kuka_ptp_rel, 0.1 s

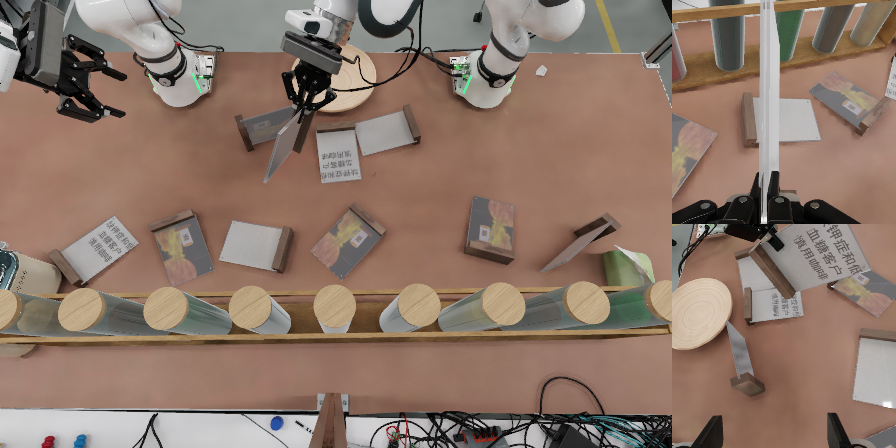R joints 17 -21 -17 -117 27 86 -88, 393 -402 468, -19 54 -82, 98 5 -20, 75. L joints -39 4 -25 -120 50 152 -83, 345 -71 341, 55 -37 -75, -38 -91 17, 7. Camera 874 19 1046, -35 0 -94, -1 100 0

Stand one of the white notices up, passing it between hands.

R: PTP_REL {A1 0.76, A2 0.01, A3 -0.10, A4 -0.30, A5 0.46, A6 -0.51, A7 -2.25}
R: GRIP(75.1)
L: PTP_REL {A1 -0.55, A2 0.43, A3 -0.41, A4 0.38, A5 2.08, A6 0.66, A7 -0.14}
L: GRIP(0.3)
